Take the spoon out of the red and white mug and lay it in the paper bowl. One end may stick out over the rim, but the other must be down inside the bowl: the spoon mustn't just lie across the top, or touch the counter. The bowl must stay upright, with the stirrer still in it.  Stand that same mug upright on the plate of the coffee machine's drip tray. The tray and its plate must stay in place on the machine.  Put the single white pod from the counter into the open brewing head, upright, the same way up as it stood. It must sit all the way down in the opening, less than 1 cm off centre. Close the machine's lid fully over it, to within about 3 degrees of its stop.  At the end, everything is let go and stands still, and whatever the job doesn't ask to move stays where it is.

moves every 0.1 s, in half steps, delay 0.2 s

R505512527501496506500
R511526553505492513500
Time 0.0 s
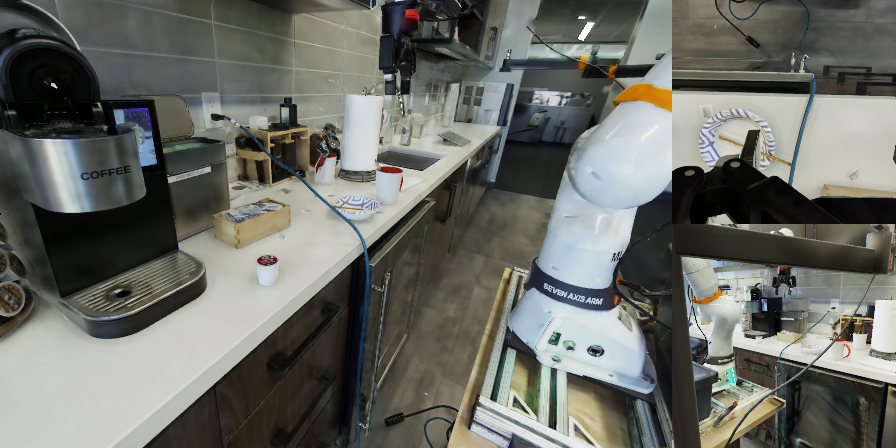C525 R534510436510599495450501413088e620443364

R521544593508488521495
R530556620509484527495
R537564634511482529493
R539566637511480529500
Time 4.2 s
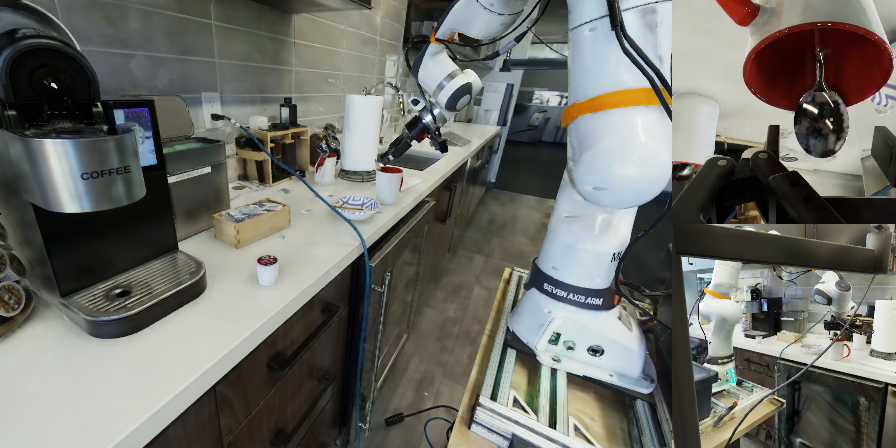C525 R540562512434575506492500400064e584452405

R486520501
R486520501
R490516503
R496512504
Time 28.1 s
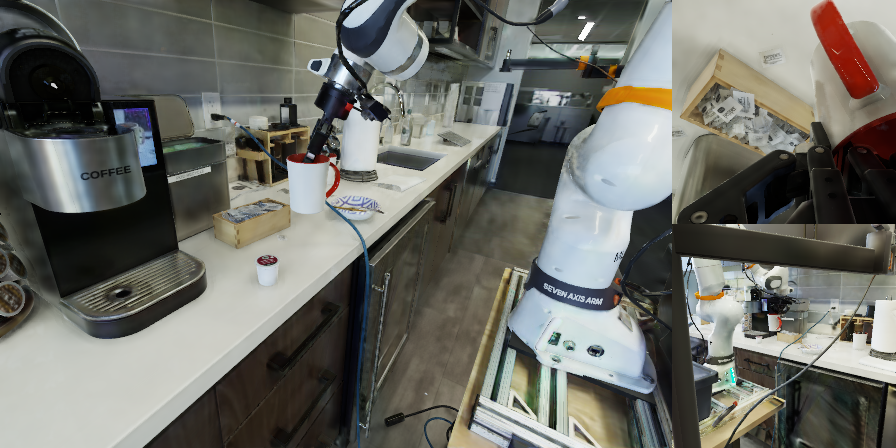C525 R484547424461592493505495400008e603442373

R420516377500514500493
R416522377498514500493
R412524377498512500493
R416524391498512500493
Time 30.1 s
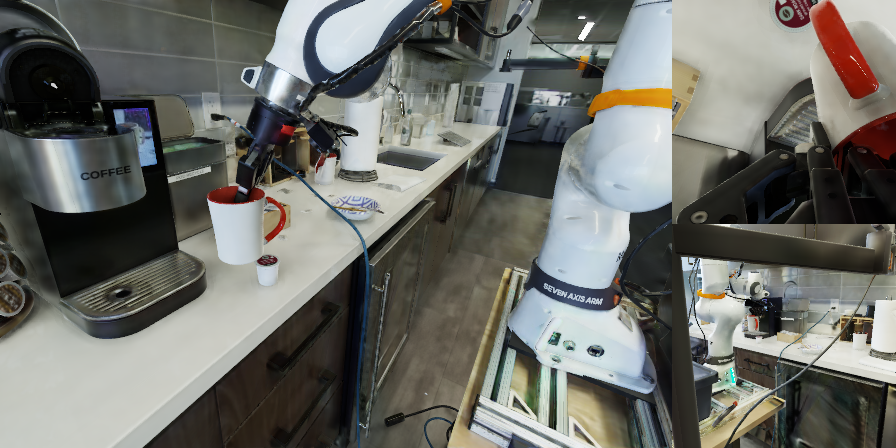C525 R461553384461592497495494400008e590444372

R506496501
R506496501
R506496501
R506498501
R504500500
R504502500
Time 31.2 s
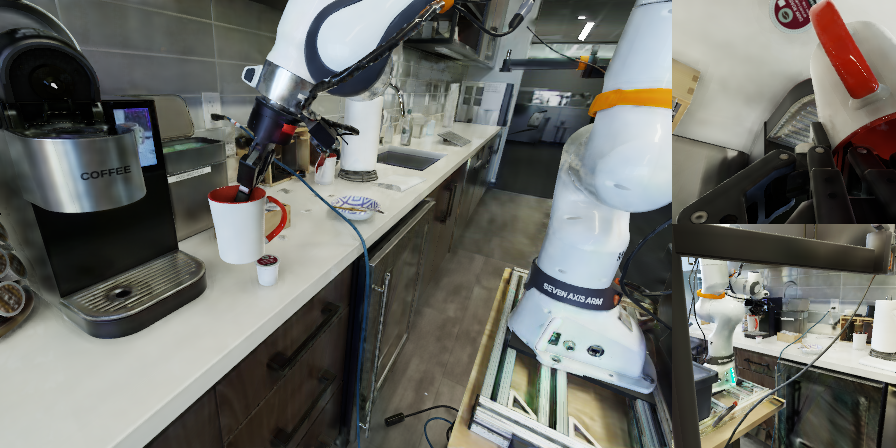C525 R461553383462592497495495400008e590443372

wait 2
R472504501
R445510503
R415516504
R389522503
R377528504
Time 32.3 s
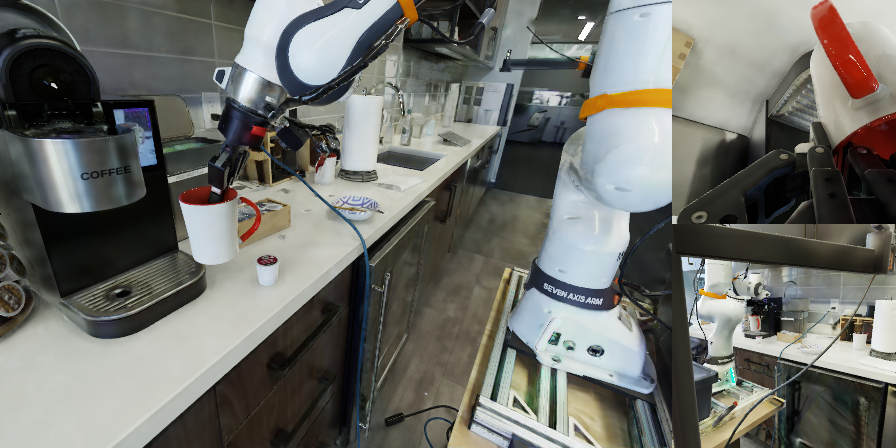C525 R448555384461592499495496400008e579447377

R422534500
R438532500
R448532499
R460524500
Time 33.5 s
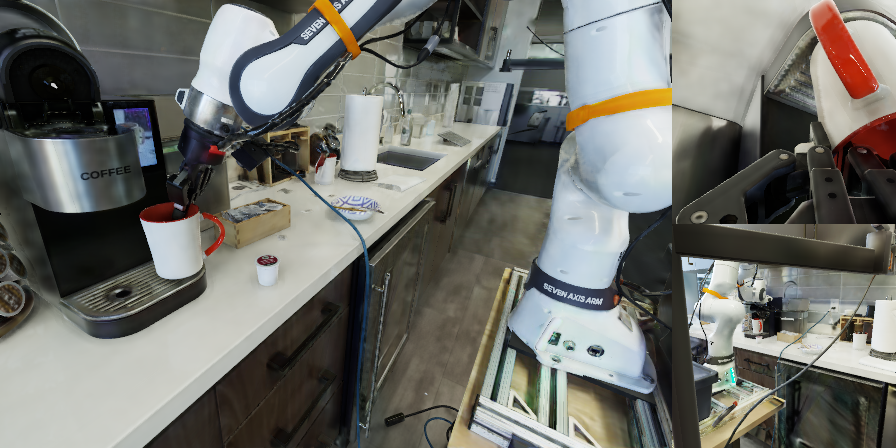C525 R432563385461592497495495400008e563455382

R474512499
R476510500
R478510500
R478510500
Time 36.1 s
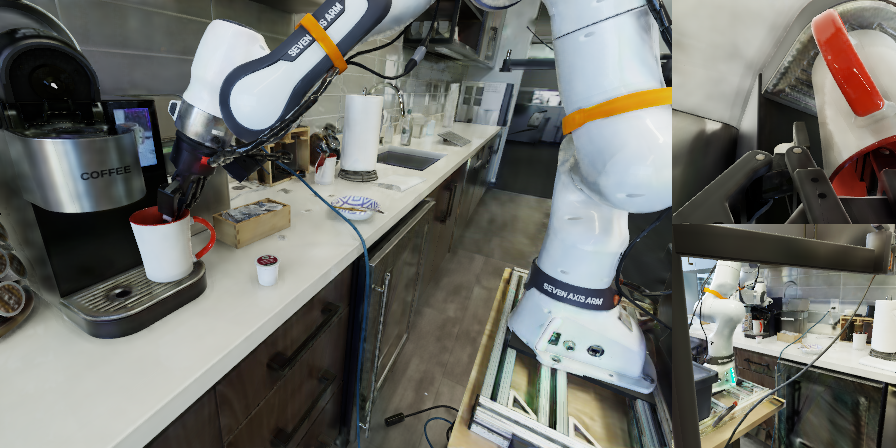C525 R428567385461592497495494400030e559458383

R504494500
R506500501
R506502499
R518476500
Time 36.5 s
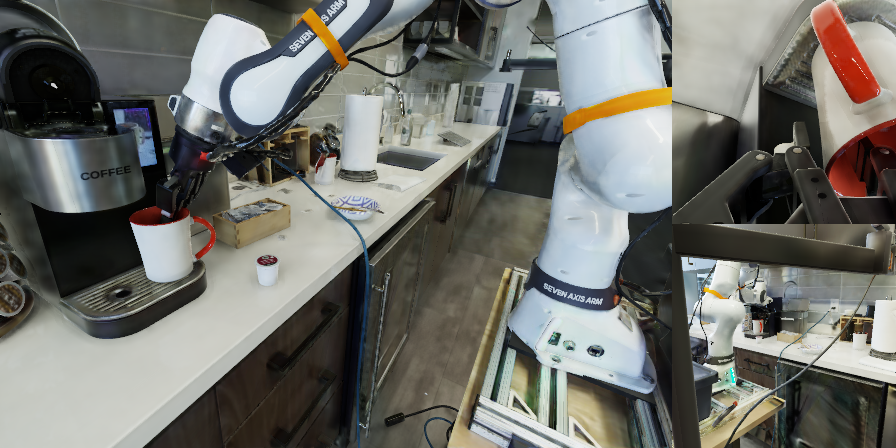C525 R428566385460592497494495400030e559458383

R528446501
R560422502
R591408499
R629436493498502496500
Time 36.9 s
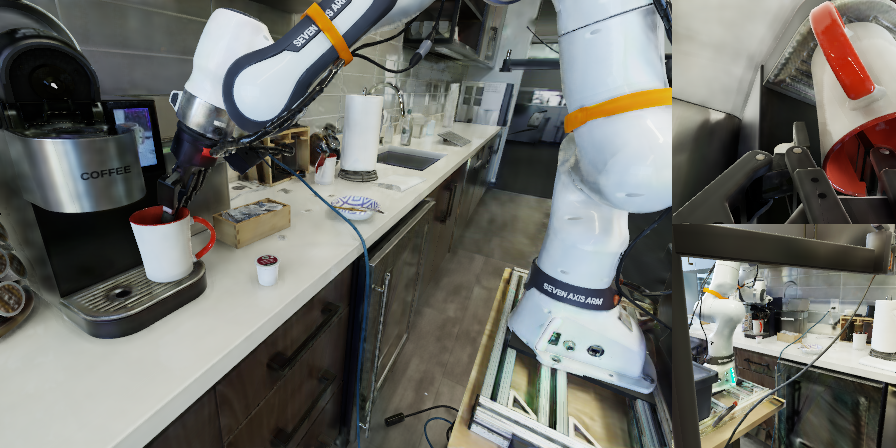C525 R429562385460591498494495400030e562456382

R656470488500504496500
R661514476501524492517
R656544469503542492517
R630558465503556494530
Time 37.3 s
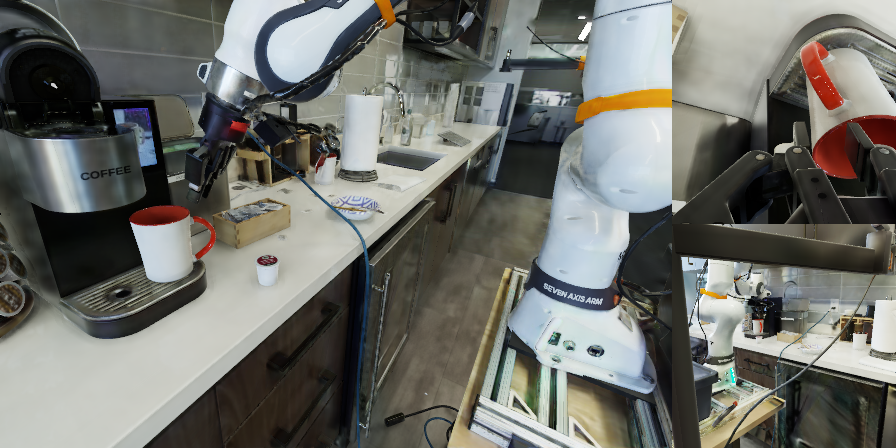C525 R445553385461592499490495401032e576448378

R587544473502544496521
R571546473502548498513
R561542476502552498517
R563550474502560496513
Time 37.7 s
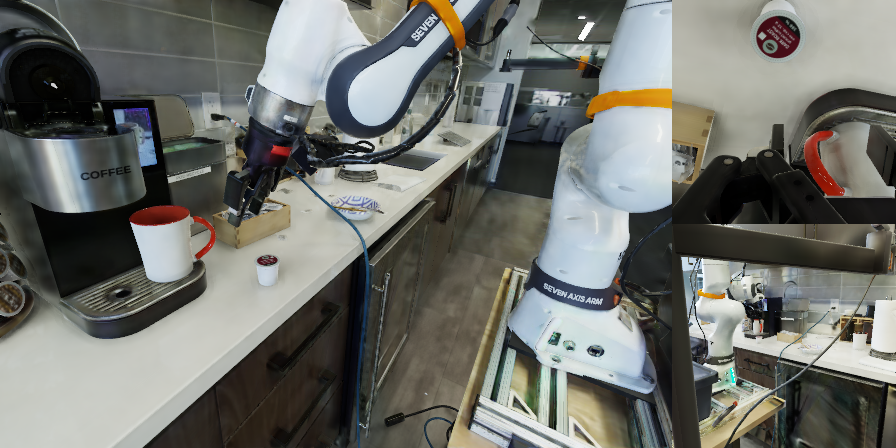C525 R464561380466594510466498406061e587444373

R546536482500544496511
R525518492500526496500
R506502505502512498500
R499496508
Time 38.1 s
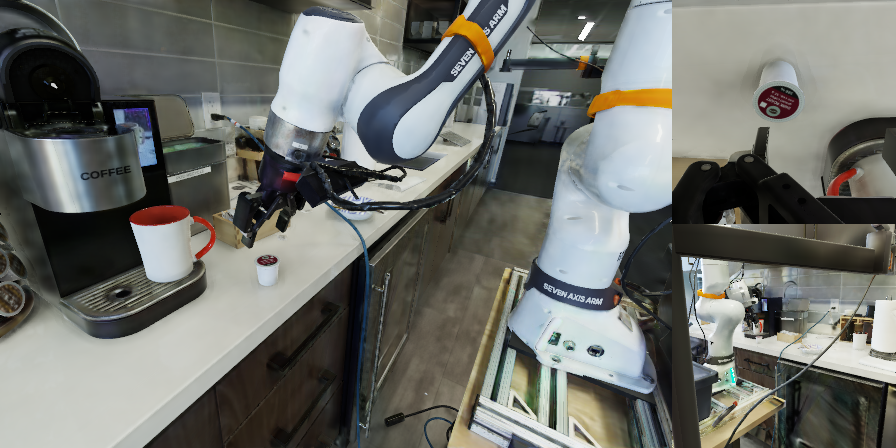C525 R473568376471594518444499417076e588444371

R497496508
R498498504
R496498502
R494498499
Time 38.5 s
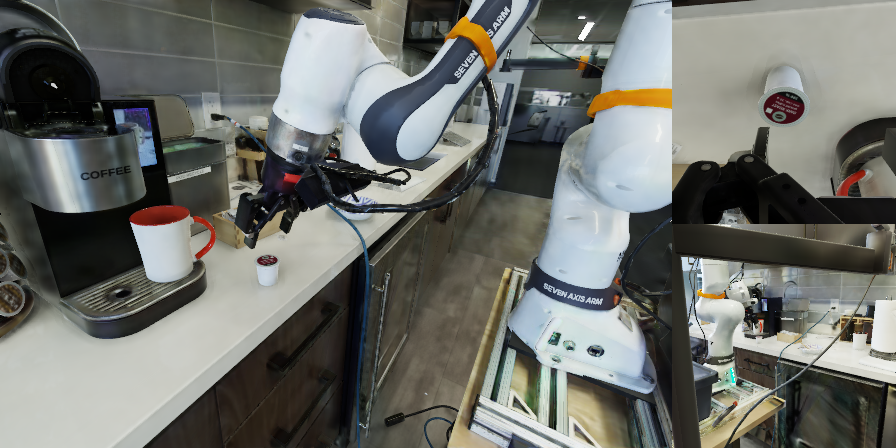C525 R473568376472594520441499419076e589444371

R492498499
R492498499
R494500499
R496502500
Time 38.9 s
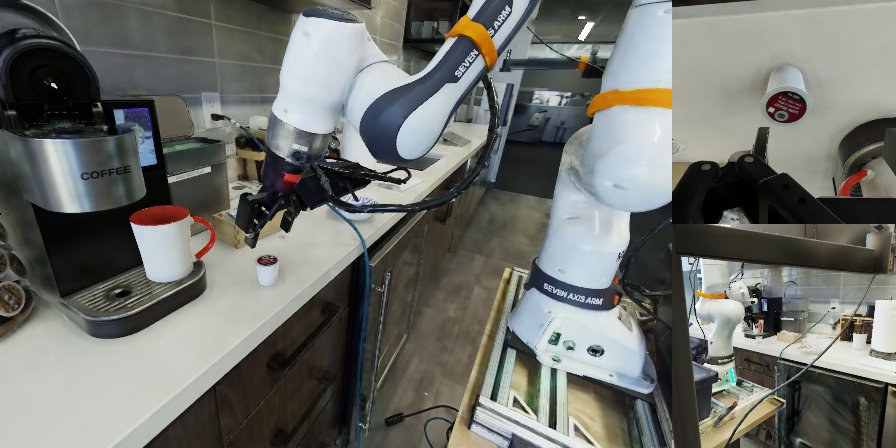C525 R473567376472594521441500420076e589444371

R498504500
R498504500
R498504500
R498504500
R498504498
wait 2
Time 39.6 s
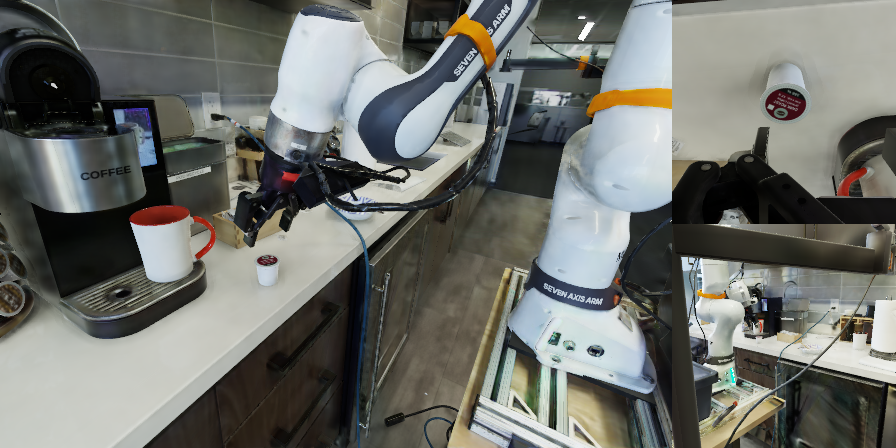C525 R473567376472594521441500420076e589444371

hold
hold
hold
hold
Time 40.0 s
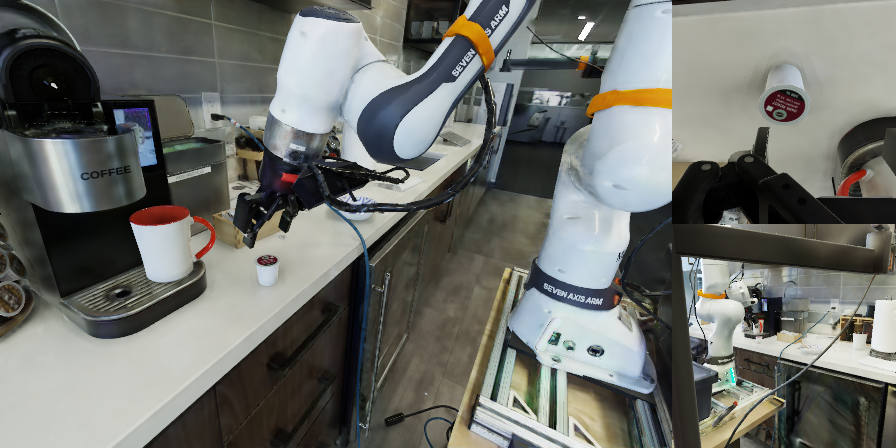C525 R473568376473594521441500420076e588444371

R501516514
R501534528
R500554542
R497568548
R496568538
R493562525494500501500
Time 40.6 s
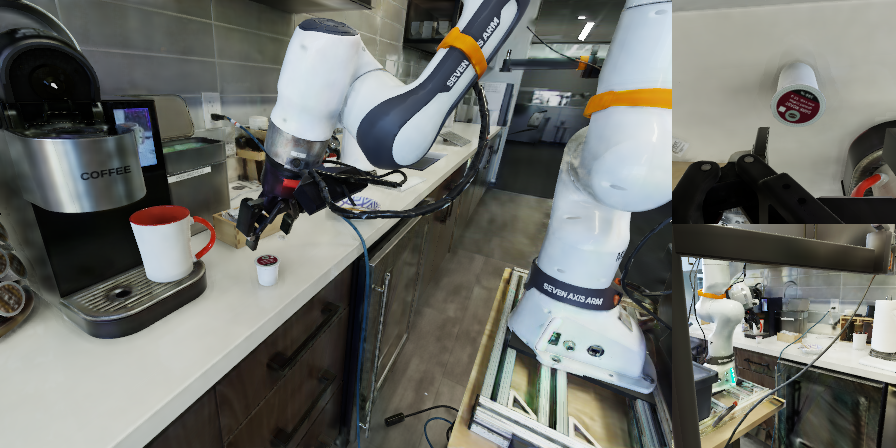C525 R473571381473594522441502419076e585445373

R487554513494500501500
R481546506
R480544504
R480546504
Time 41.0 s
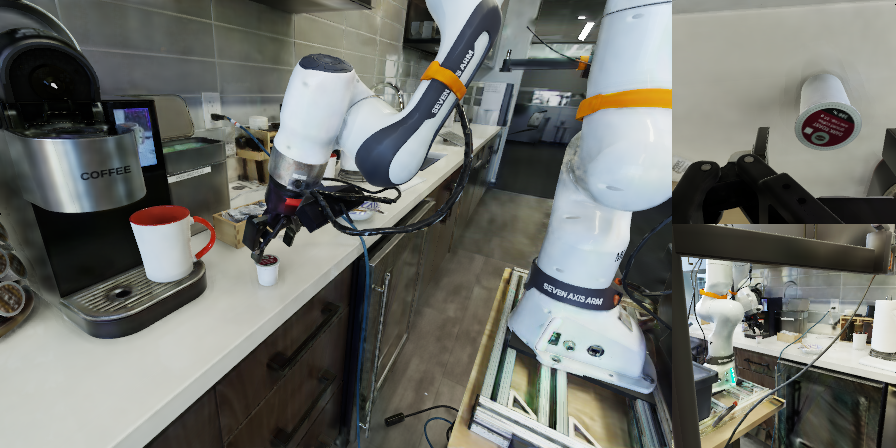C525 R473581386474594521441502419076e578447378

R484534502
R486520497
R489508493
R491500491
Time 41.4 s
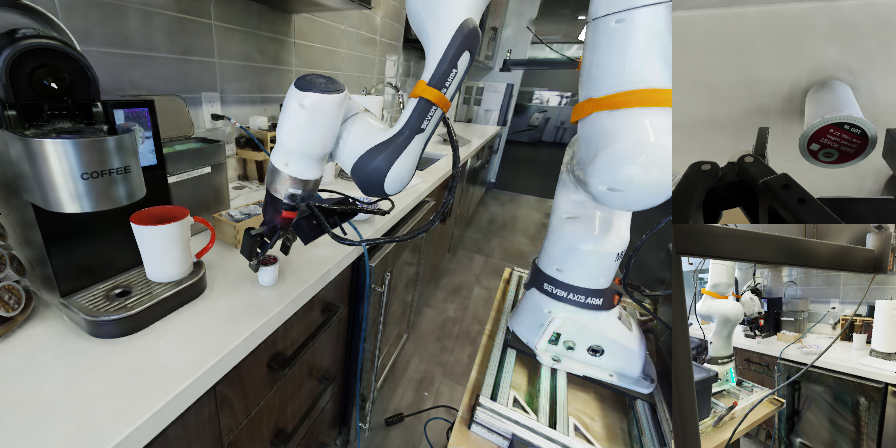C525 R472587387474594521441502419076e573450381

R495498491
R497498492
R499498494
hold
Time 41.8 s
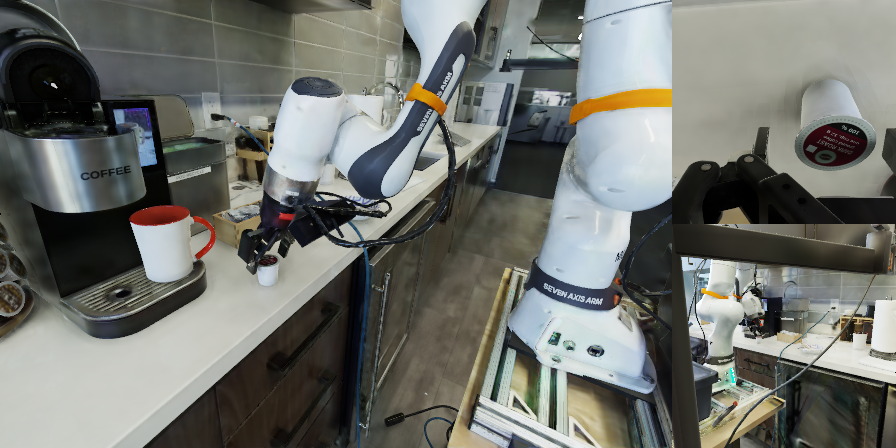C525 R470587387474594520441501419076e572450382

hold
hold
R504502500
R504502500
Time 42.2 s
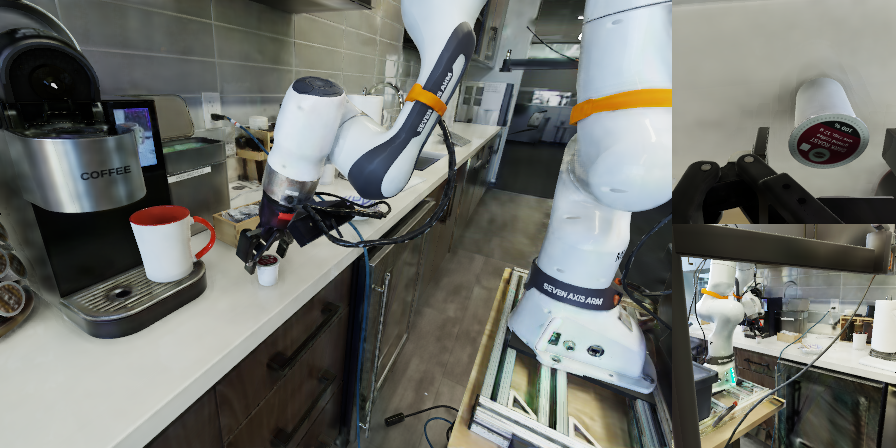C525 R470587387473594520441500419076e572450382

R504502498
R504502498
R504500498
hold
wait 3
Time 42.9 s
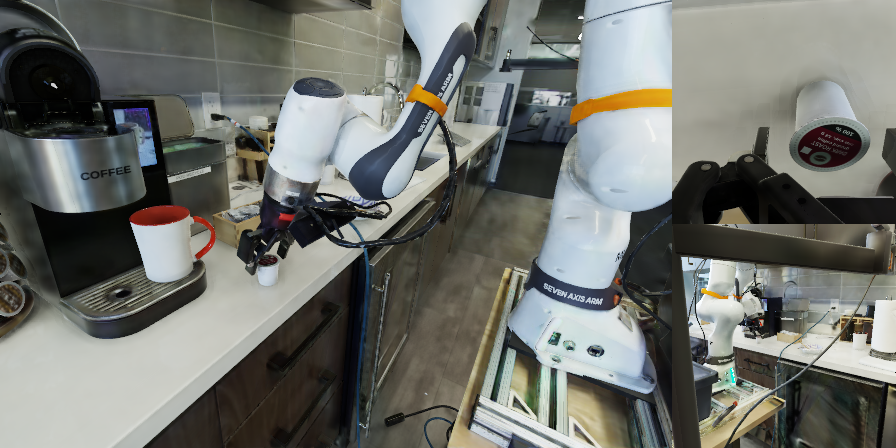C525 R470587386473594520441500419076e572450382

R500498500500500500460
R500498500500500500460
R500498500500500500460
R500498500500500500460
R500498500500500500460
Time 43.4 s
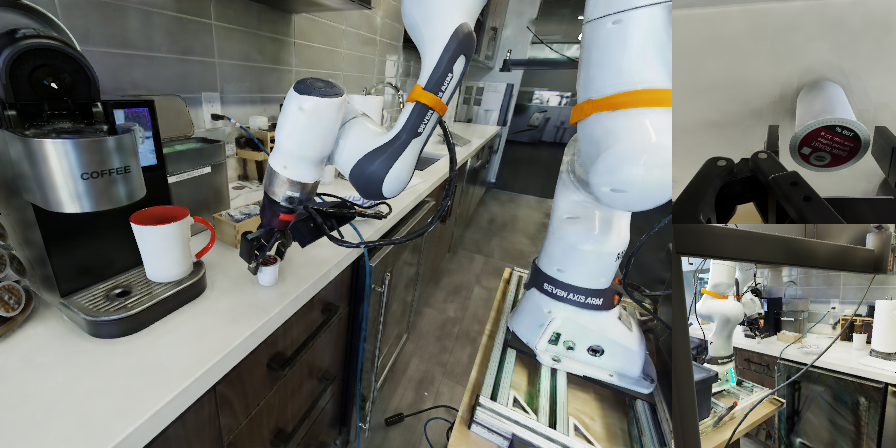C525 R470587386473594520441500419060e572450382

R500498502500500500460
R502498502500500500460
R502498502500500500460
R502498502500500500460
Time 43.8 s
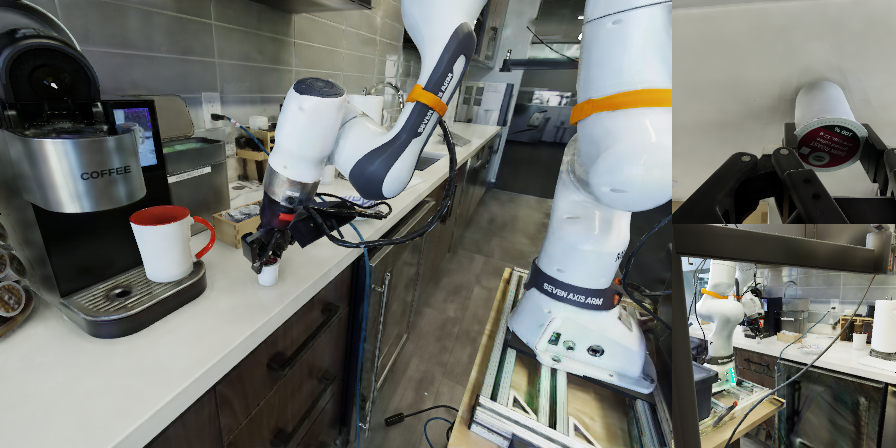C525 R470587386473594520441500419044e572450382

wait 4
R502468498
R503438494
R503396488
R509364487
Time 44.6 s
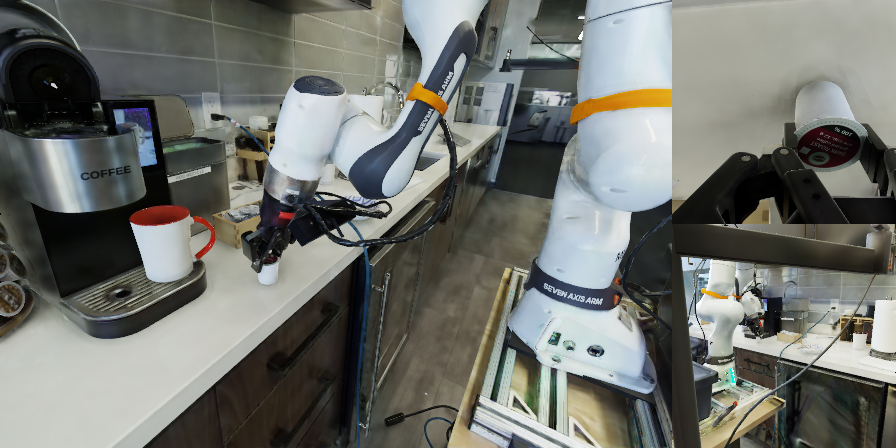C525 R470586386473594519440499420044e573449381

R510346485506494499490
R508338483506492497490
R496344481506488497490
R480348476504484496490
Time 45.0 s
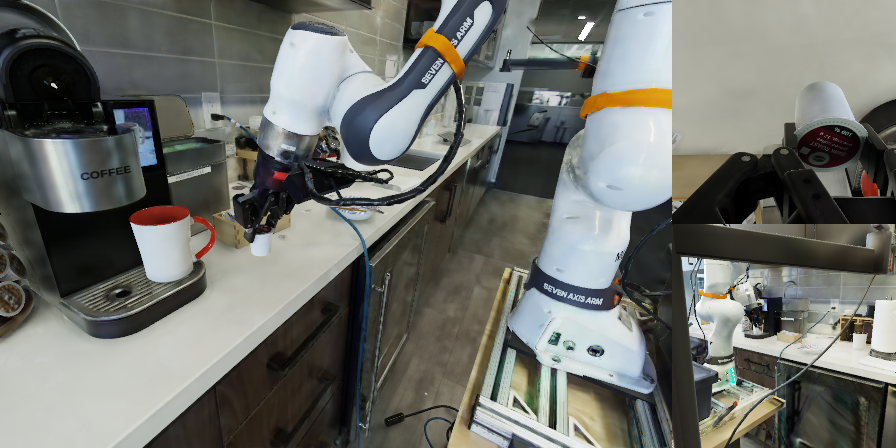C525 R468567385471594518441497420044e585445374

R455356471503480494490
R437364470501478494490
R421370468499474494490
R411376469499472494490
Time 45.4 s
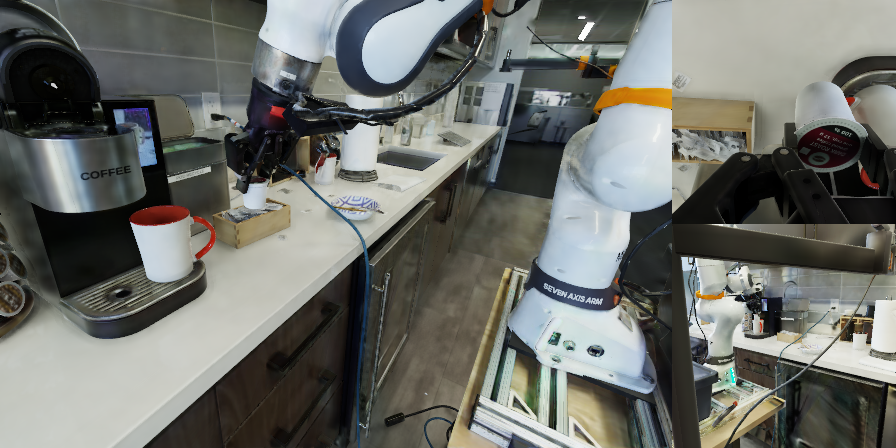C525 R465543382469593519446499416044e596443368

R405380468497472492490
R399382468497470492490
R387390461495470491490
R380396456495472491490
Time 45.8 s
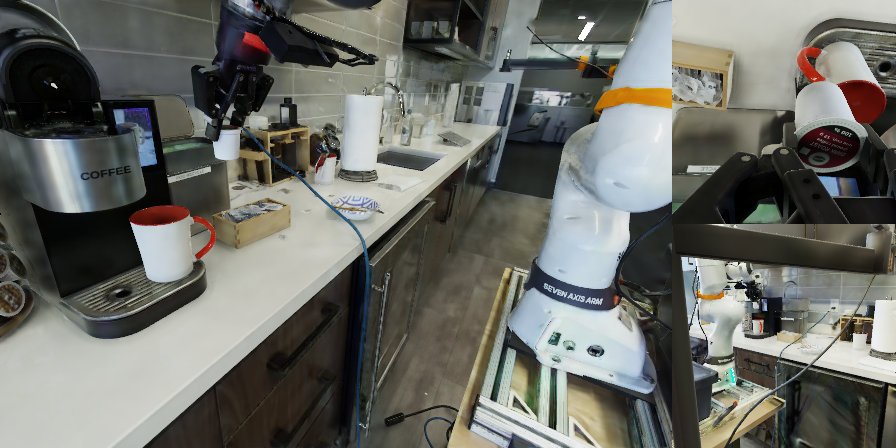C525 R456522379466592517457501410044e595443368

R367426440495476491490
R355452427495480491490
R348492416497486492490
R342520410497492492490
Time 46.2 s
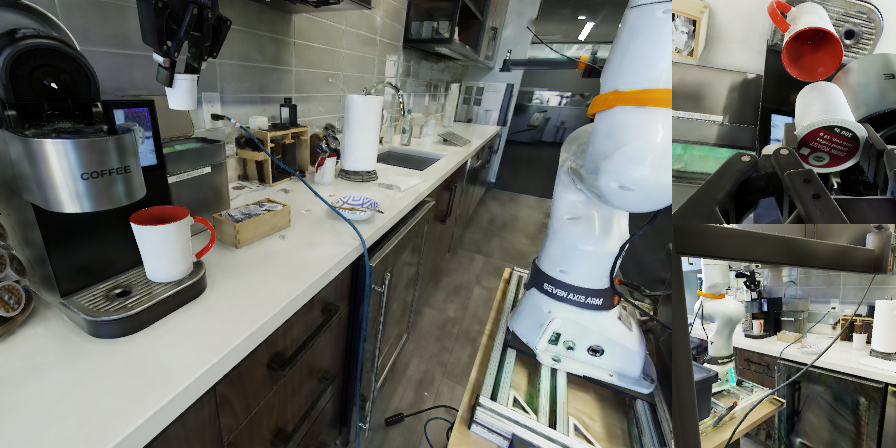C525 R442505373465593512468501405044e585445371

R363540426497498494490
R385548440496502496490
R421536468496504496490
R451518487498504496490
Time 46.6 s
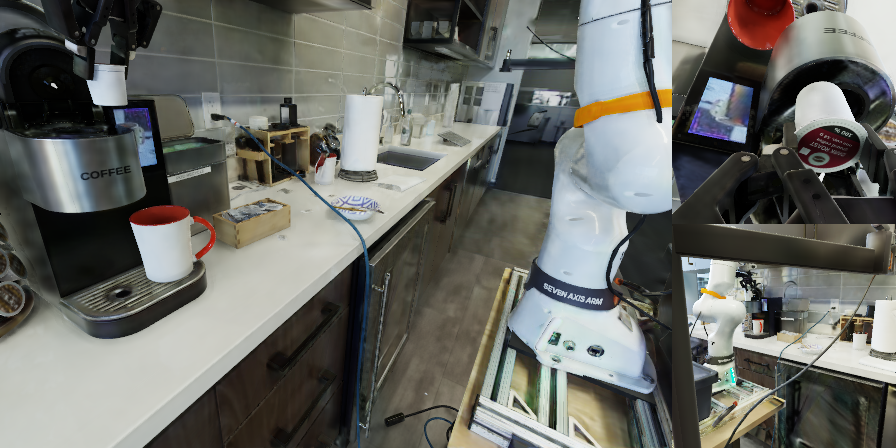C525 R425506360465593510475501403044e567452374

R472502497500504496490
R482496500
R486498499
R488502497
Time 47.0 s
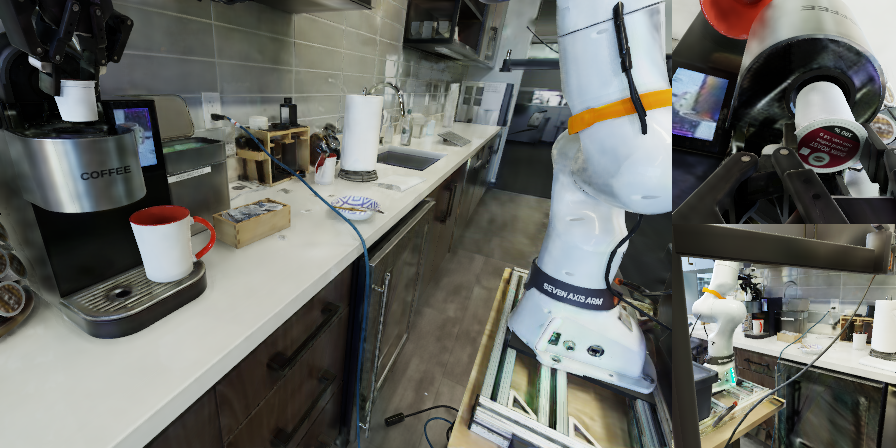C525 R418510358466594508475499403044e559457374

R486504497
R486500497
R490496499
R496494500
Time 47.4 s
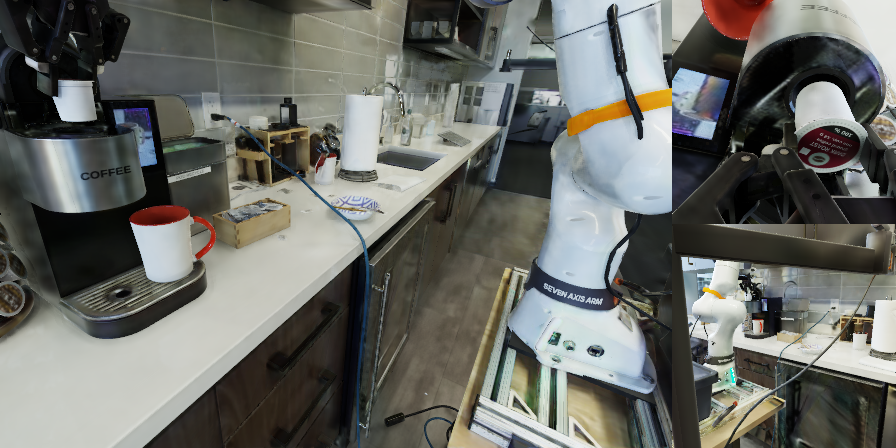C525 R418510357468594510474501404044e557458374

R500494500
R504496500
R504498500
R504500500
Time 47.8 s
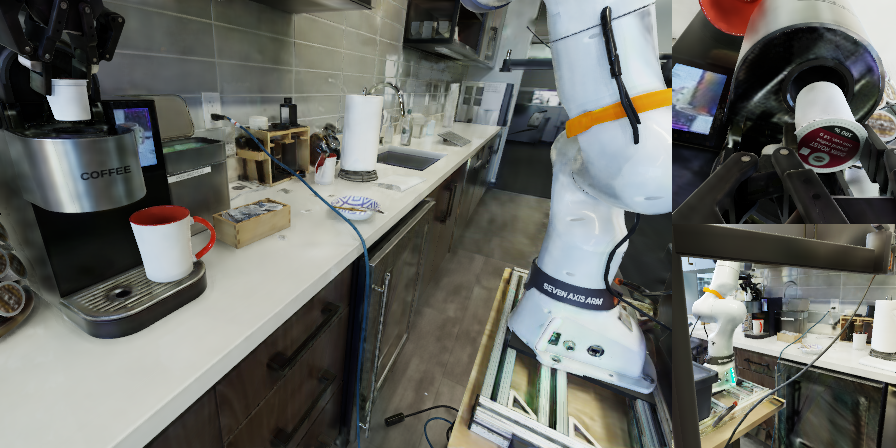C525 R416510357467594509473500404044e556459374

R504500500
R504500500
R504500500
R504500500
R504500500
R504500502
R504500500
R504500502
R504500502
R504500502
R504500500
R506506503
R506512505
R506516505
R501512506
